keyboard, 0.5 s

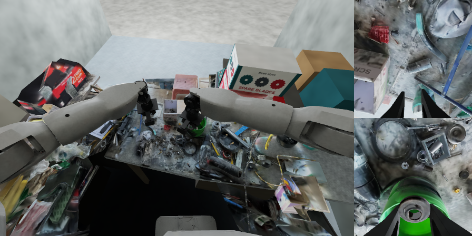R 67 650 401, 1 100 -2, -84 2 54, 33. L -148 638 472, 5 99 16, -97 8 -21, 19. Base. Head 0 55. Camera 767, -1 82 57, 100 1 0

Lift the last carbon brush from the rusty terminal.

R> d32 f8 w44 i1 e2 x5 L> d18 s62 i5 e20 x1
